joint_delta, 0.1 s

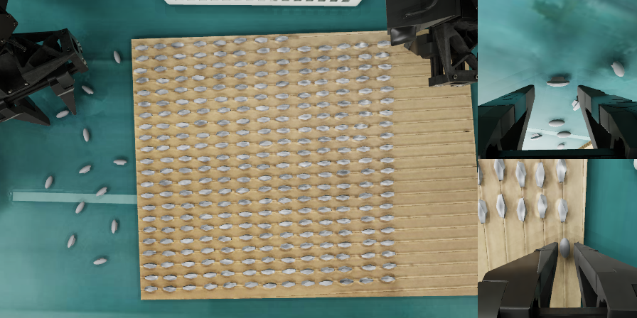R joints -41 2 43 19 32 -60, 190 -193 28, 2 29 -96, 100 6 4, 7. L joints 48 -3 55 -28 51 -47, 96 277 21, -35 -17 -92, 43 -90 0, 30. Camera -5 10 686, 5 3 -100, 1 -100 -3

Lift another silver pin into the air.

R506515500508493492497 L501536504502488510499
